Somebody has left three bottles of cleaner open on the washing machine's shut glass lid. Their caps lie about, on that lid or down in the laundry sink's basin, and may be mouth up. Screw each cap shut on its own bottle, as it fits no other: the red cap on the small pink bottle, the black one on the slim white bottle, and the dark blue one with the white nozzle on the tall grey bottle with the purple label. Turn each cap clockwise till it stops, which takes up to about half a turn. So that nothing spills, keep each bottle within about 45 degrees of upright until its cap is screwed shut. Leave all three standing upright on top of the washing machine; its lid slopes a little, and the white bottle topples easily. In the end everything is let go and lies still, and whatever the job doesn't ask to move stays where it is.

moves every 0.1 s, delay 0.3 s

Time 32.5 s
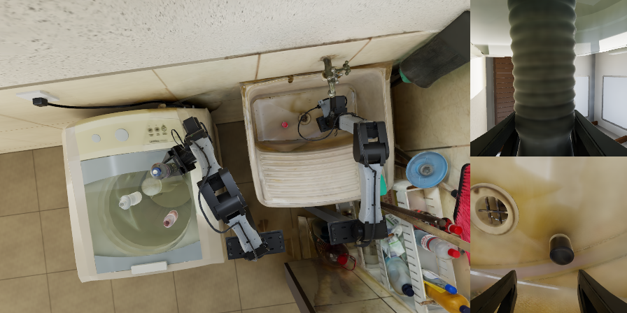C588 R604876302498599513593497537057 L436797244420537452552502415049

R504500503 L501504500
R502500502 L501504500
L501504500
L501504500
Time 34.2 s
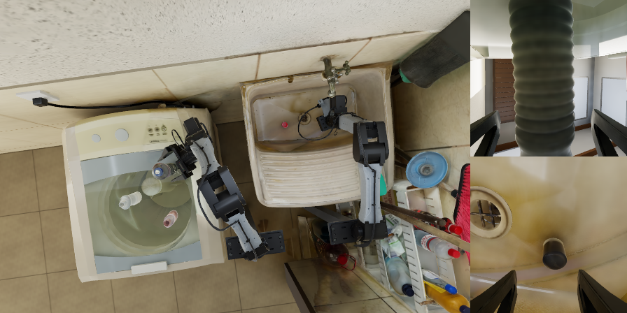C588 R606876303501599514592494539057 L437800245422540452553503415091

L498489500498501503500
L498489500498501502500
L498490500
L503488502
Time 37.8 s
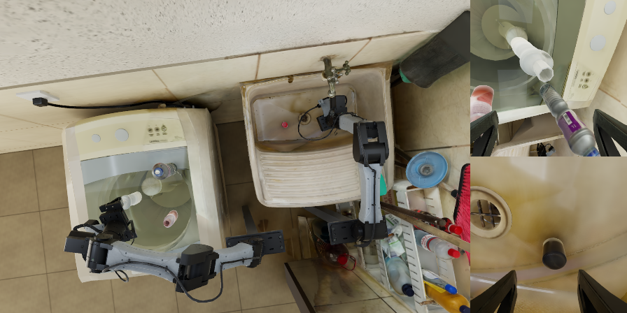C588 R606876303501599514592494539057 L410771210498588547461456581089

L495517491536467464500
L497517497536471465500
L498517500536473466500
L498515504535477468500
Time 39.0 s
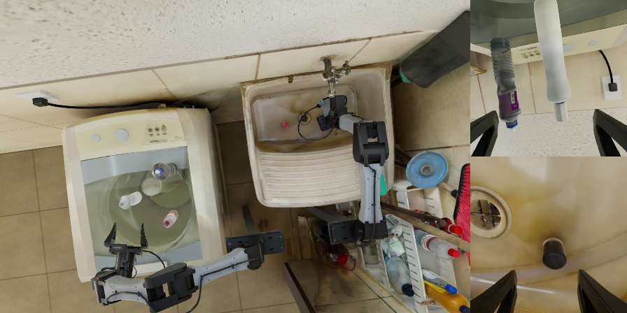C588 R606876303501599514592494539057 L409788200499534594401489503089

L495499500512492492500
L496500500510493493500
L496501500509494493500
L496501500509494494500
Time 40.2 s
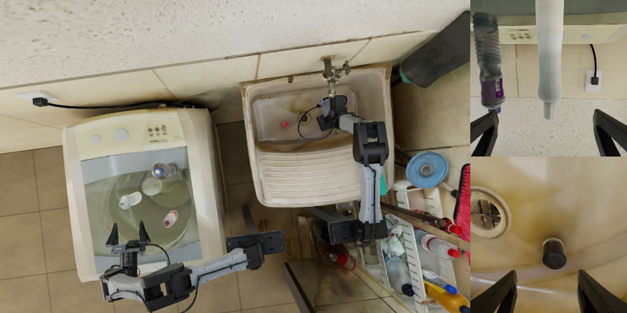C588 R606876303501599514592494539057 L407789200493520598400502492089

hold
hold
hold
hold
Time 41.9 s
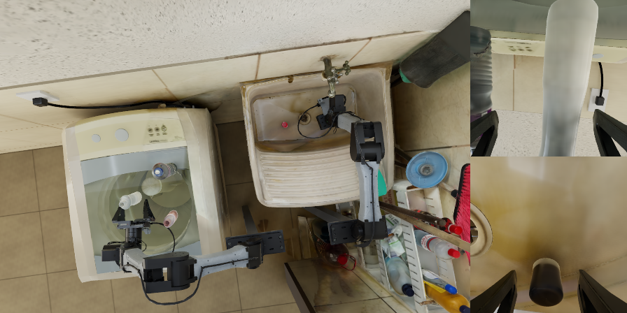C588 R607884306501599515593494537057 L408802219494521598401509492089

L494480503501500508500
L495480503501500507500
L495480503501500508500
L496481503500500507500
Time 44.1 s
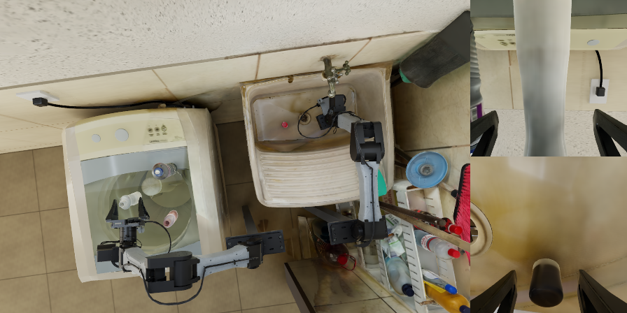C588 R607884306501599514592494538057 L404796220492521598400501492089

hold
hold
R500500500500500500460 L501501500500500500460
R500500500500500500460 L501501500500500500460
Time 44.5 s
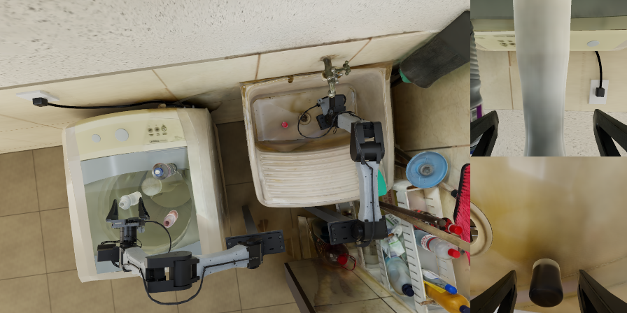C588 R607884306501599514592494538057 L404797220492521598400501492089

R500500500500500500461 L501501500500500500460
R500500500500500500477 L501501500500500500460
R500500500500500500478 L501501500500500500460
R500500500500500500478 L501501500500500500468
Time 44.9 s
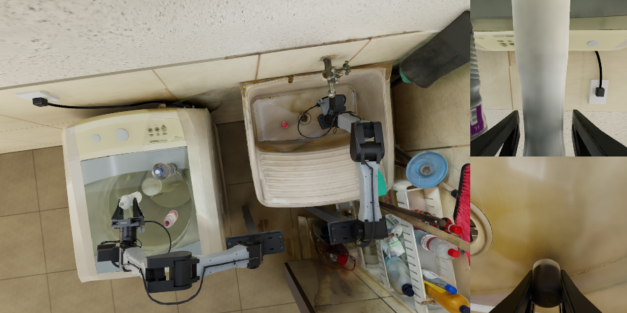C588 R607884306501599514592494538023 L404797220492521598400501492037

L501501500500500500468
L501501500500500500468
R500494500 L501495499
R500489499 L501489499
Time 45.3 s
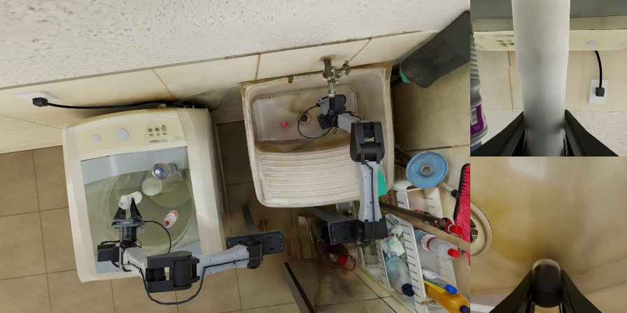C588 R607884306501599514592494538023 L404797220492520598400501492033

R491474498500495500490 L503473501498500500490
R481458498501491499490 L505456503495500500490
R463443503502482498490 L516435506490500500490
R445432515506474498490 L524416509487501503490
R432428515507467497490 L539407508490502505490
R431430505505464497490 L550412503494503504490
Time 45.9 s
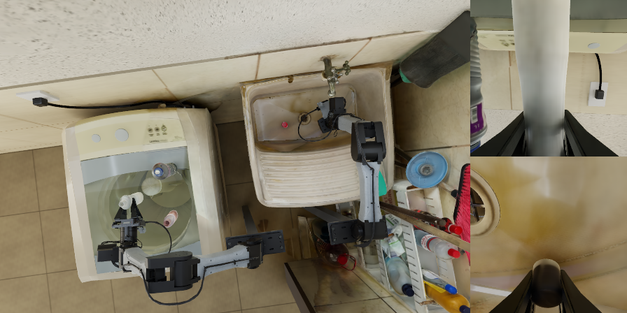C588 R605880299501600509590495543023 L406794220493525597401506491033

R437434489502464495490 L564433501500504500490
R444437479499464494490 L572450501503505497490
R450437470497463492490 L578469509505509498490
R453435466496461491490 L581477516507513501490
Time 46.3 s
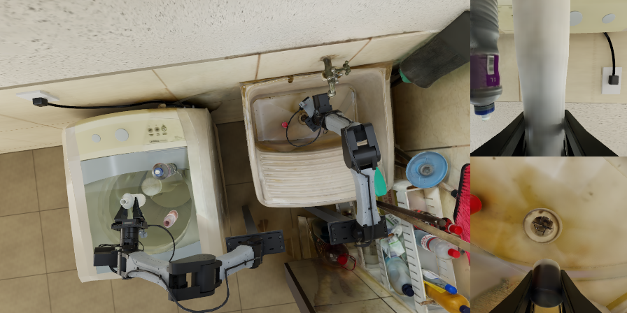C588 R583861302498599516569490571023 L419768223494532595400501493033

R458433459495460490490 L579488525507519505490
R463432454493459489490 L577497529507522507490
R471431450491457488490 L573507528505524509490
R476430448489456487490 L572514526503526510490
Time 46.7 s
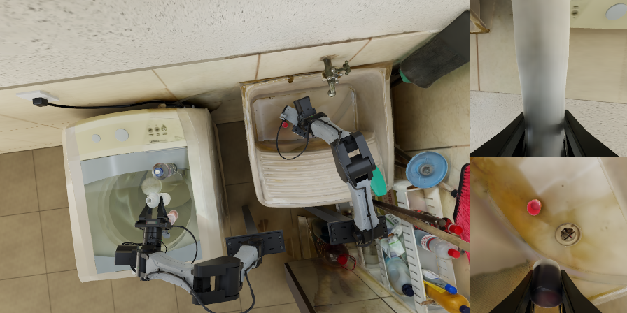C588 R566844292501599513537488592023 L443767226506531595400507504033

R480428447488455488490 L569517522502528511490
R480426448487454489490 L567522517500529512490
R474423454489453493490 L563527510498529511490
R469422458490452496490 L561531504497529509490
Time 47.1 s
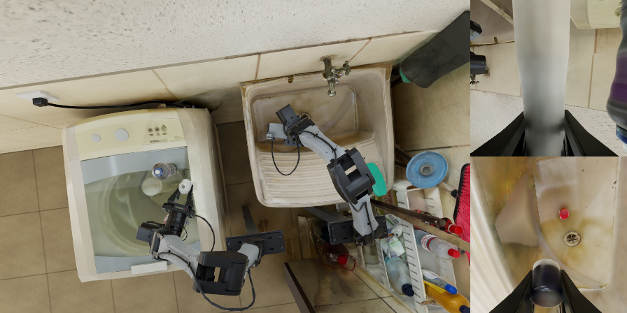C588 R555825278507600506493494600023 L466775237531530590405502532033

R464424458491453500490 L554528499497528508490
R461427457492453503490 L550525495497527508490
R459433455493455506490 L544520492497524507490
R458436455494457508490 L540517490497523505490
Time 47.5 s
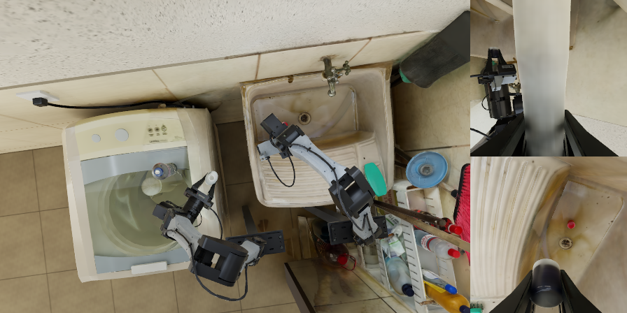C588 R543804269510599504449502586023 L485785241554536576420494560033

R459441456496461510490 L535514489497521504490
R460444458497464512490 L532512488497520503490
R466449460497468512490 L527507487497516501490
R469452463498471512490 L522503488497512500490
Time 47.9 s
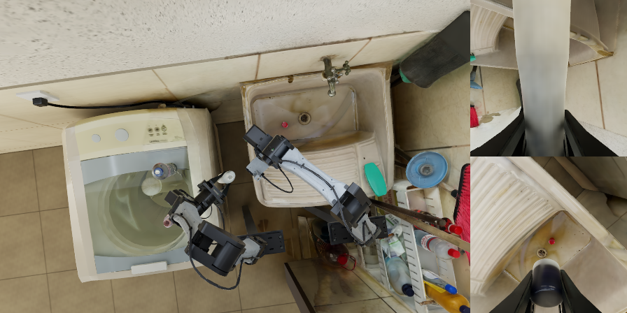C588 R528788258501600503418499557023 L497793241567542561437490577033

R474457466499476512490 L516499489497508499490
R478460468499479511490 L512496491497505498490
R480461470500481511490 L509494492497503497490
R481461473500482511490 L508494493497502497490
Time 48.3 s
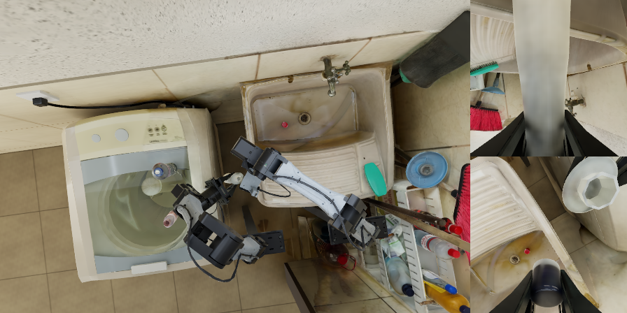C588 R516778248490599501405490529023 L503797239573545552448487584033

R486465476500486509490 L508494493497502497490
R490469480500489508490 L507494493497502497490
R496475484499493506490 L507493494497502497490
R499478487499495505490 L505494495497501497490
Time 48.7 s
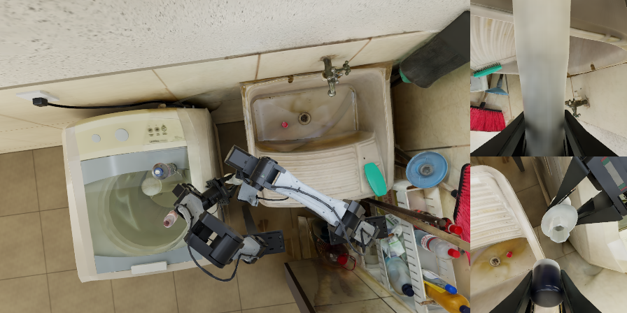C588 R510773243483599499403484516023 L503797239573545551449487585033

R500478489499496505490 L504495497498501498490
R500478490500497505490 L502496498
R500478490500497504490 L500497500
R500478490500498504490 L499498501
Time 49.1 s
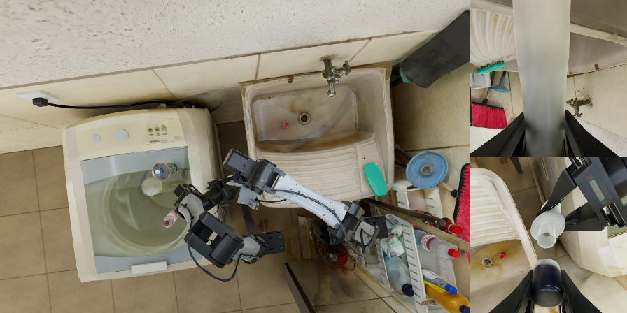C588 R509772242482598498402483512023 L505796237575544549450490586033

R500481491500498504490 L498498501
R500487493500498503490 L498499501
R500496497 L498499502
R500504499 L498499502
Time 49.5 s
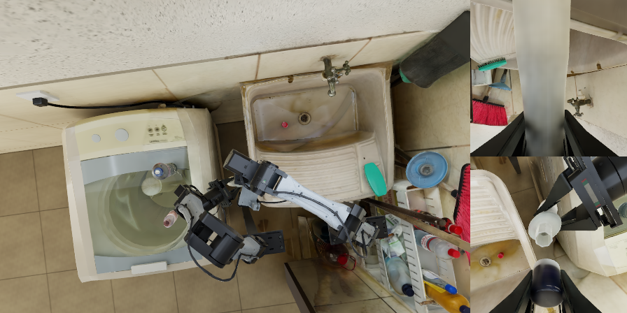C588 R509767240479598498403480511023 L505796237576544548450492586033

R500507500 L498499501
R500507501 L498500501
R500506501
R500506501
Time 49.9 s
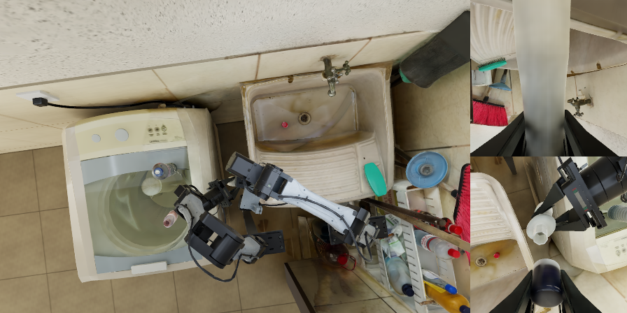C588 R509765239477597498403477509023 L505795237576544548450491586033

R500506501
R500506501
R500506501
R500506501
R500505500
R500504500
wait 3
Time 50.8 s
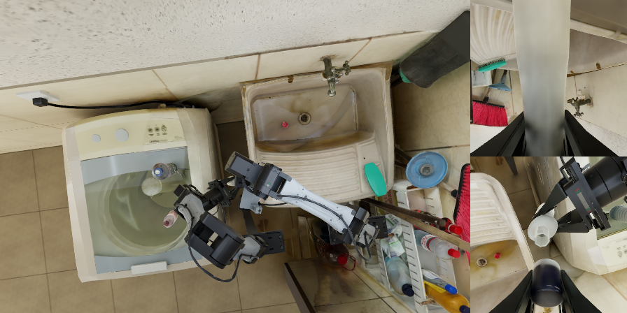C588 R509766239478598498403478509023 L505795237575544549450491586033

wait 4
R499502499
R499505498
R499511495
R498514493
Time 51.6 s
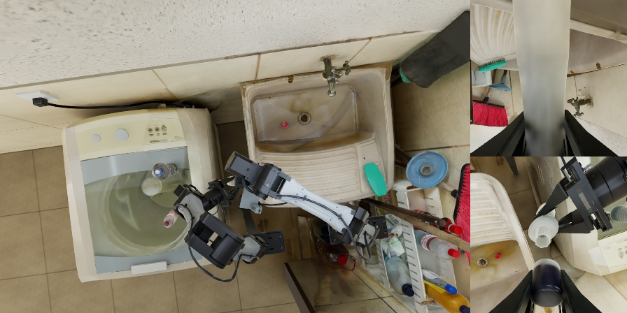C588 R509766239478598498403479509023 L505795237575544549450491586033

R496512494
R494506496502501503490
R493502500502502504490
R497503500501502503490 L501498502
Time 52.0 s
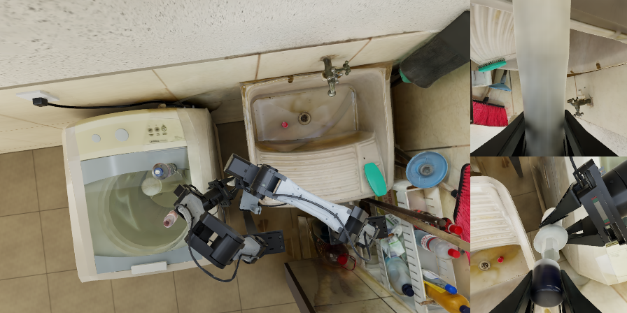C588 R509775237481598496402482508023 L505796237575545548451490587033

R497506500501502502490 L501498502
R496510500501502502490 L501498501
R495513499501502502490 L500498501
R495516499 L501497501
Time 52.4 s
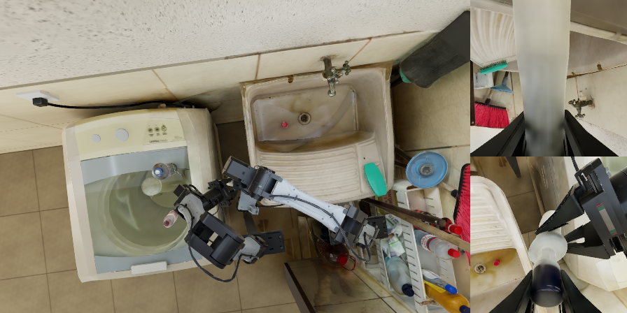C588 R507779237480598496402480508023 L505796237575545548451490587033

R495515499500503501490 L503494501500498496490
R496515498500503500490 L504492501500498494490
R497514498497514499490 L505491501500498494490
R498512498494525499490 L504493501501499496490
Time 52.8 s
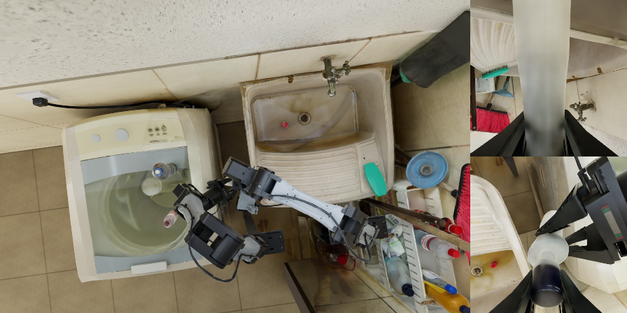C588 R507781237478598497403478508023 L504798237574548547452488587033

R499510498489543498490 L503495501502499497490
R499510498486556498490 L503495501502499497490
R499510498484566498490 L503495501502499497490
R499510498482571498490 L503495501501499497490
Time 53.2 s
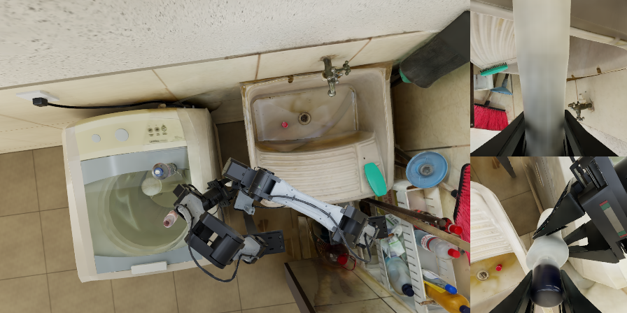C588 R507782237479598498408480533023 L504797237575547547451491587033

R499510498482573499490 L503495501501499497490
R499510498482575499490 L503495501
R498510499482576499490 L503496501
R498510499481576499490 L503496500500499497490
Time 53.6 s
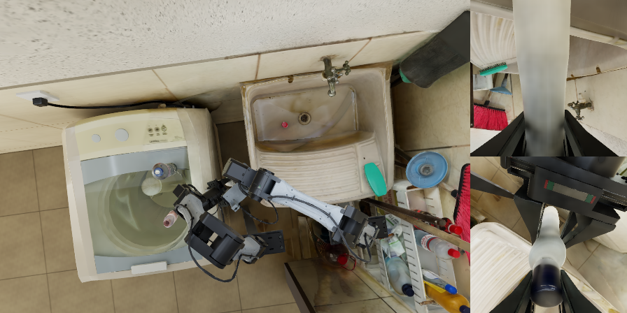C588 R507782236479598498439489579023 L504797237574547548451490586033

R497510500481577499490 L503496500500499497490
R498510500481576499490 L503497499
R498510500481576499490 L503499498
R498510500481576499490 L503500497
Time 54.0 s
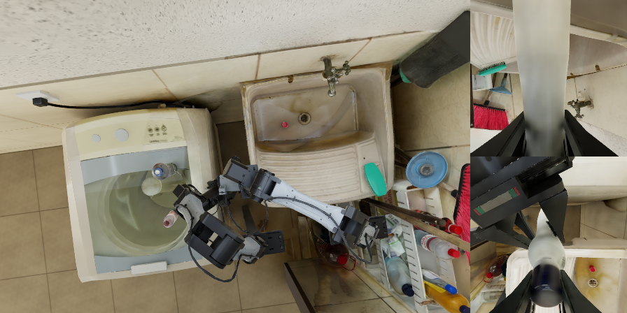C588 R507782236479598498506503600023 L504796238574545549450489586033

R499510500481576499490 L502501497
R499510500481576498490 L502501497
R499511500481577498490 L502501497
R499511501481577498490 L502502497
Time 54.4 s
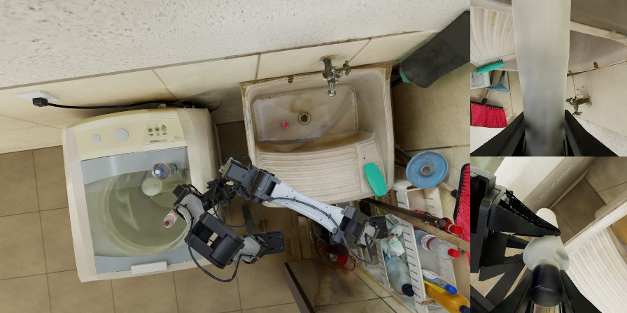C588 R507782235479598498569517570023 L504795238575544550449489585033

R500511501481577498490 L502502497
R500511502481578498490 L501502497
R500500500500500500490 L501501498
R500500500500500500490
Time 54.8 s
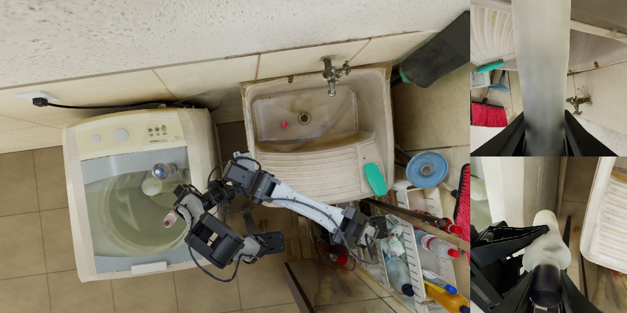C588 R506782235479598497597521508023 L505795238575544550450489586033

R500500501501495500490
hold
hold
R499503501499505500490
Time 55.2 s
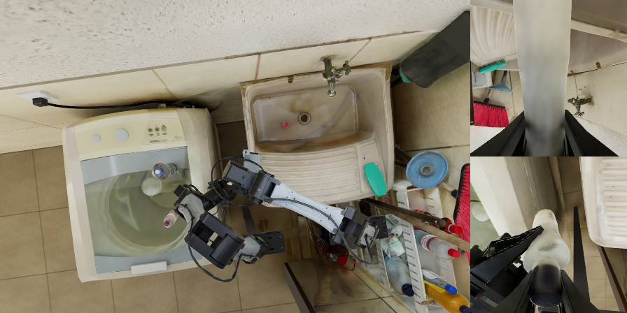C588 R507782234479598496598521493023 L505795237575544549450489586033

R498505501498508500490
R498505501496519500490
R498505501493529500490
R498505501491537499490
R500500500500500500490
R500500500500500500490 L498500501
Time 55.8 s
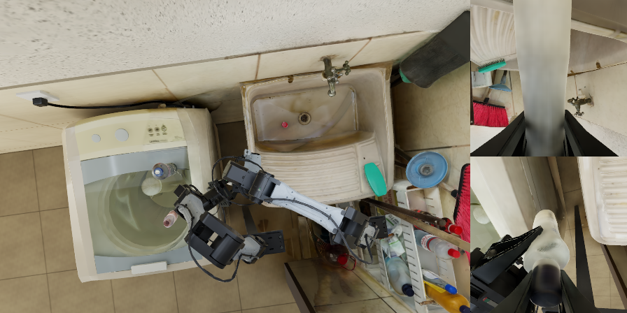C588 R507782234479598496596520483023 L505796237576544548451490586033

L498500502
L498500502
L499500502
R500500500500500500514 L499500502
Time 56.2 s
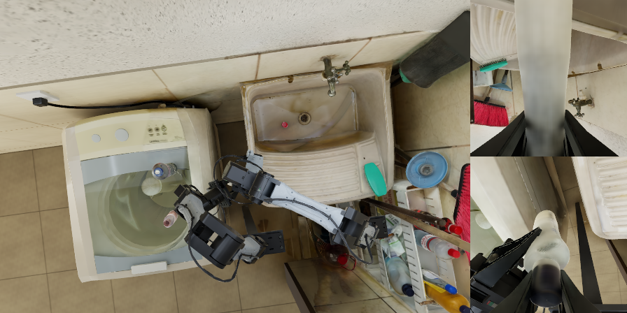C588 R507782234479598496596520479023 L505796237576544548451491586033

R500500500500500500513 L499500502
R500500500500500500511 L498500502
L497507498501503506490
L497509497501504507490
L497509497501504507490
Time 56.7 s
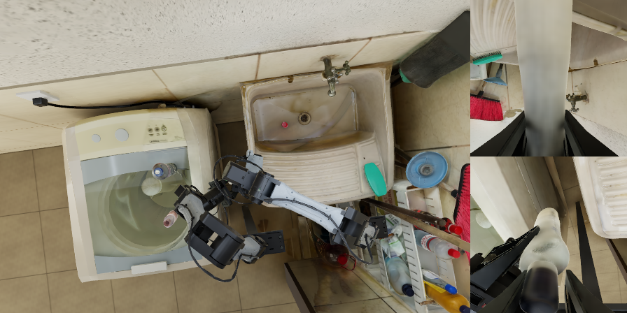C588 R507782234479598496596520479034 L506793238576540551446494584033

R502495501 L497509497501504507490
R503489501 L497508497501504507490
R506473501 L497508497500504506490
R508457503 L498506498500503504490
R516447513 L498504499500502503490
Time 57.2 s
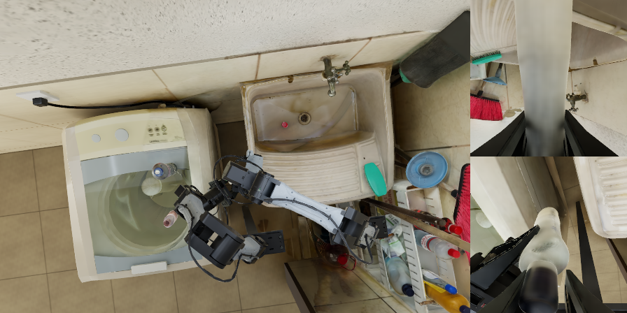C588 R507782234479598495596519479034 L506794238576541551447493585033

R525446522 L498501500
R535466536501498500500 L488492501497494500490
R539482546500497499500 L478484502496487500490
R534508548500492499506 L459468502494475498490
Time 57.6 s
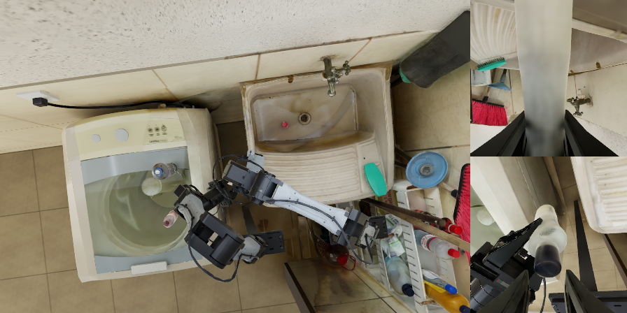C588 R509774235481598494596518480034 L505795237576544549450491586033

R526529546499489498506 L444456501493465496490
R522550543498485498506 L436449498495459491490
R522565541497483496500 L435447496498457487490
R523567539498480499506 L436448493504458483490
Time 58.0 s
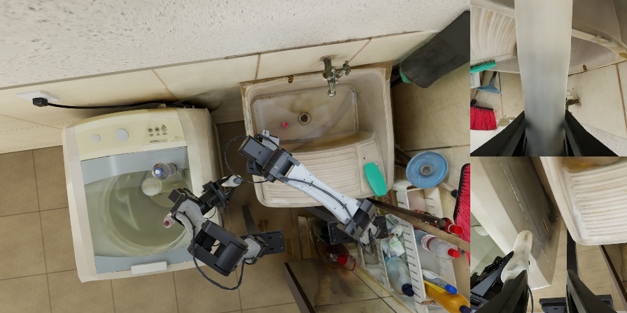C588 R522776253485599493597514481040 L491787237560549564431490572033

R524562542500478501500 L435448492509459482490
R526558542502475504506 L431449489515463484490
R526559542503472505500 L428448486520466487490
R527562538504468507507 L424452482523470491490
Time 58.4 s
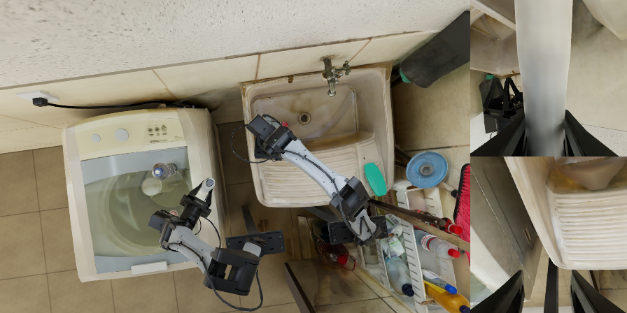C588 R530797263492598485600507495046 L473776233535546582409497541033

R527564538505464508506 L422456479525474494490
R527564537508458510508 L421468476524480496490
R525564539510453512505 L419480475523484497490
R522561538513448514500 L422498478519489499490
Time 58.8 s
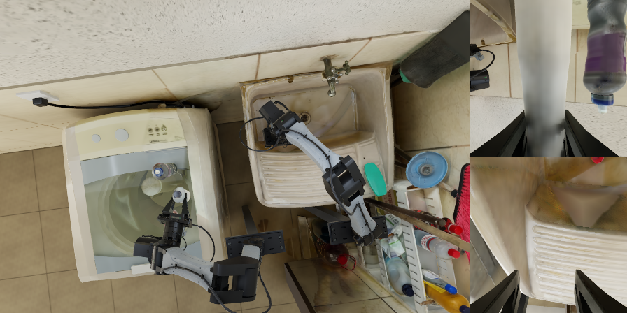C588 R541818274493598482597511520054 L451764225506532595400502506033

R519559539515444515500 L427509482516493502490
R514553539517442517500 L436520491512497504490
R509548539517441518500 L443528496508500505490
R504542540519442521500 L455531502505501505490
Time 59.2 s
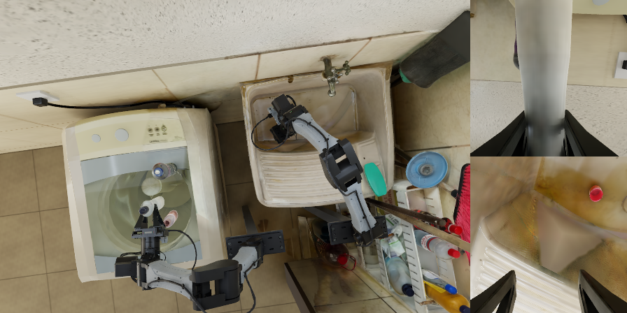C588 R550840283491598484577517561059 L427765217492519598401506490033

R501537540520444523500 L462531506503502506490
R501532534519448524500 L473529509502502505490
R501529530518452525500 L477527510500502505490
R502526523517458525500 L480526512499503505490
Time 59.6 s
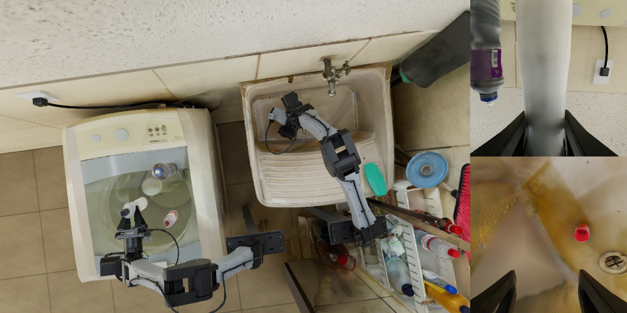C588 R556858291482598488532517593059 L412778215490518598401506489033

R502523518515462525500 L482525512499503505490
R503518513514468525500 L485524509499502505490
R503515510513473525500 L489525507499501504490
R503510506510479523500 L492522505500501504490
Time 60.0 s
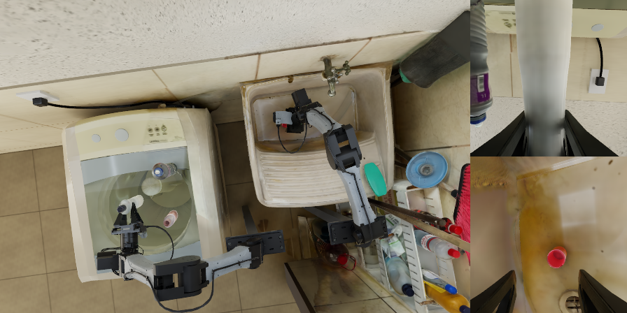C588 R560870297466594490489507599059 L407786218491520598401505490033

R503507505509483522500 L492519505501501504490
R500502505508487518500 L493516504502501504490
R498499503506491515500 L494512504502501504490
R496495503504494511500 L494509504503501504490
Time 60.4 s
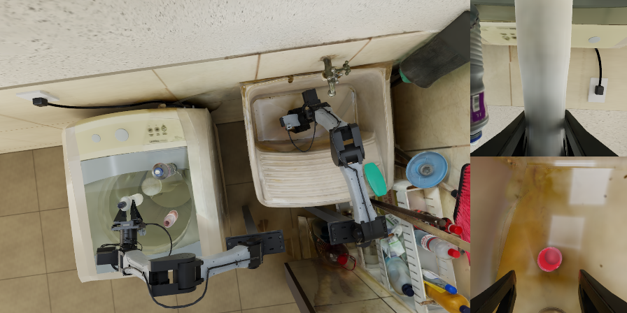C588 R563877298451586489468494594059 L406793219492523597401504491033

R495493505503497508500 L495507504503501503490
R495493505502498506500 L496506504503501502490
R496494505501499505500 L497506504503501502490
R497494505501500505500 L497505504503501502490
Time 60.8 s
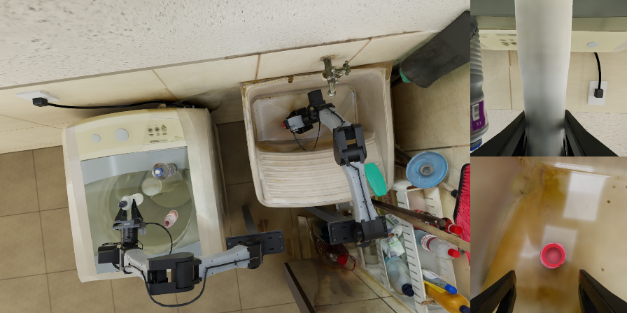C588 R564878298445582488462487592059 L405795219491523597400502491033

R497495504500500504500 L497505504503501501490
R497496501499500503500 L498505504503501501490
R498497501 L499504504
R500499498 L499501502
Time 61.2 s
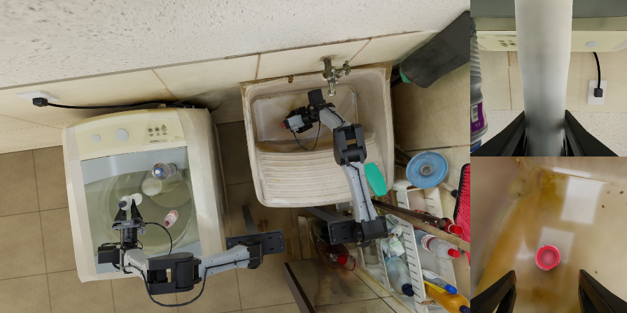C588 R563877299443581489461485591059 L405796219491523597400501490033

R501501497 L500501502
R501501497
R502501498
hold
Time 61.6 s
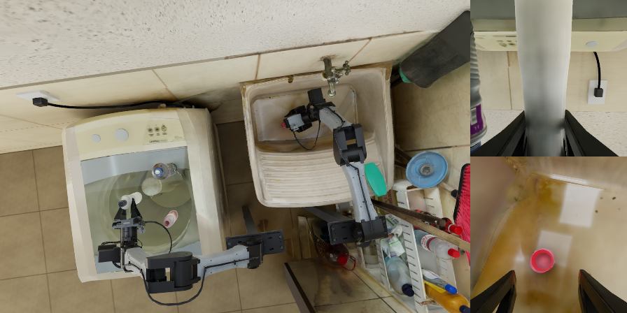C588 R562876300441580488461484591059 L404797220491520598400501491033

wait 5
L500500500499500500540
L500500500499500500540
L500500500499500500540
L500501499499500500518
